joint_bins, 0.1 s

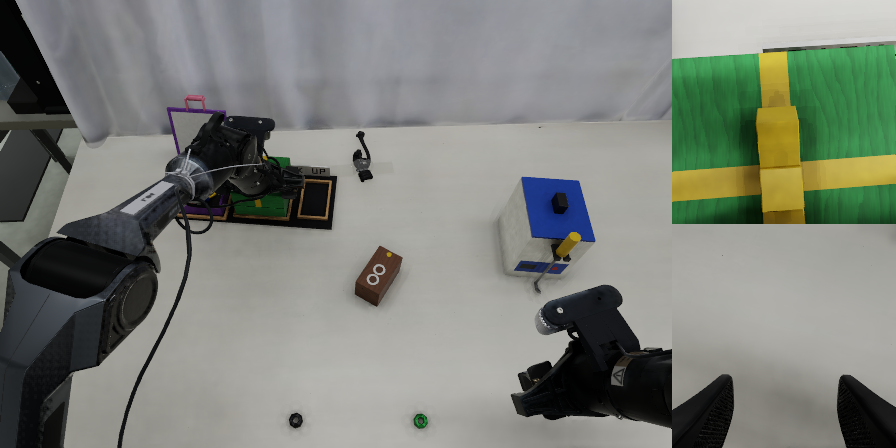R joints 16 68 -35 2 42 -3, 225 -227 133, 32 11 -94, 32 -95 0, 55. L joints -14 141 -112 6 43 -16, 561 171 39, 42 -2 -91, -4 -100 0, 89. Camera 75 18 655, 56 3 -83, 5 -100 0

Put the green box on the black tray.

128 128 128 128 128 128 143 128 128 128 128 127 128 201
